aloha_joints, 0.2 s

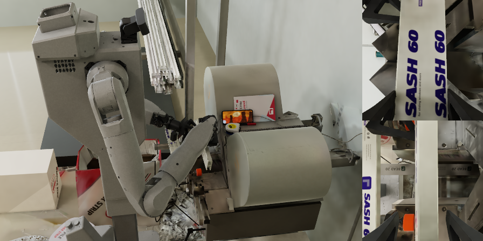R joints -14 -28 40 115 35 -48 83, 410 5 163, 0 46 -89, 100 -1 -1, 54. L joints -28 40 -21 -115 -65 -2 -11, 400 127 144, 80 -59 -11, -12 1 -99, 56. Camera 68 -1468 1340, 13 82 -56, 99 -15 0
[-0.481, 0.705, -0.366, -2.011, -1.126, -0.039, -0.187, 0.63, -0.241, -0.488, 0.690, 1.999, 0.616, -0.843, 1.440, 0.59]

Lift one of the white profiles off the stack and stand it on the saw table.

[-0.458, 0.680, -0.384, -1.974, -1.178, -0.038, -0.273, 0.17, -0.244, -0.489, 0.681, 1.983, 0.609, -0.826, 1.439, 0.47]
